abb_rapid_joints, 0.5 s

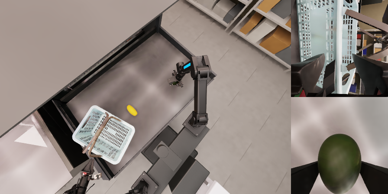R joints -43 155 82 -17 -1 -103, 278 -515 74, -1 1 -100, -87 49 1, 62. L joints 50 160 101 -73 64 -127, 335 421 206, 51 -80 -33, 9 -33 94, 54. Camera 230 -29 1079, 16 -17 -97, -74 -68 0
T_ROB_R: MoveAbsJ [-43.4,155.2,81.6,-17.0,-1.3,-103.4], vmax, fine, tool0;
T_ROB_R: g_MoveTo 62.1;
T_ROB_L: MoveAbsJ [50.5,159.8,100.6,-73.1,64.1,-127.0], vmax, fine, tool0;
T_ROB_L: g_MoveTo 53.7;

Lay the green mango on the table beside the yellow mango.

T_ROB_R: MoveAbsJ [-43.3,154.7,81.2,-17.2,-1.3,-103.2], vmax, fine, tool0;
T_ROB_R: g_MoveTo 46.6;
T_ROB_L: g_MoveTo 52.9;
